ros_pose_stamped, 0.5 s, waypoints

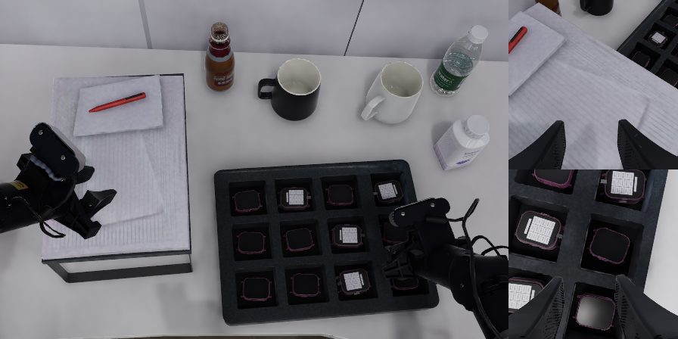R 233 -267 93, 42 12 -90, 31 -95 2, 41. L 283 206 207, 49 -48 -72, -70 -72 0, 41. Camera -14 21 933, 41 -5 -91, 1 -100 6
right_pose: {position: {x: 0.2331, y: -0.2669, z: 0.0930}, orientation: {x: -0.962, y: -0.155, z: -0.222, w: 0.025}}
right_gripper: {position: 0.0412}
left_pose: {position: {x: 0.2826, y: 0.2060, z: 0.2066}, orientation: {x: 0.861, y: -0.348, z: 0.343, w: 0.141}}
left_gripper: {position: 0.0414}

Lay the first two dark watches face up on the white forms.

right_pose: {position: {x: 0.2260, y: -0.2208, z: 0.0798}, orientation: {x: -0.882, y: -0.434, z: -0.164, w: 0.078}}
right_gripper: {position: 0.0406}
left_pose: {position: {x: 0.2266, y: 0.0259, z: 0.1705}, orientation: {x: 0.767, y: -0.579, z: 0.222, w: 0.162}}
left_gripper: {position: 0.0407}
